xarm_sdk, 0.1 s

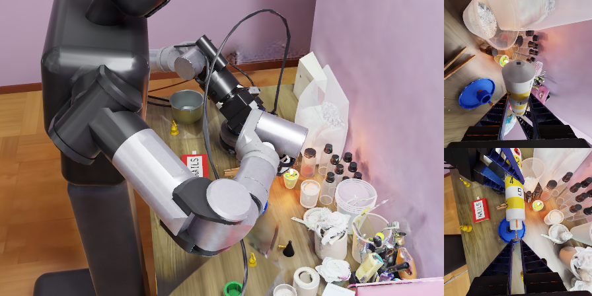R 336 -62 166, 6 53 -84, 95 -28 -11, 17. L 376 58 169, 61 -52 -60, 58 -22 78, 40. Camera 104 -983 1110, 11 73 -67, 99 -14 0
right.set_servo_cartesian([336.3, -62.3, 165.9, -172.5, -31.7, 69.7])
right.set_gripper_position(139)
left.set_servo_cartesian([375.8, 58.3, 168.5, 127.4, 9.3, 56.9])
left.set_gripper_position(328)

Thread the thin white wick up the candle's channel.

right.set_servo_cartesian([339.2, -54.4, 165.9, -172.6, -31.7, 69.7])
right.set_gripper_position(0)
left.set_servo_cartesian([375.6, 58.4, 168.3, 127.4, 9.3, 56.9])
left.set_gripper_position(0)
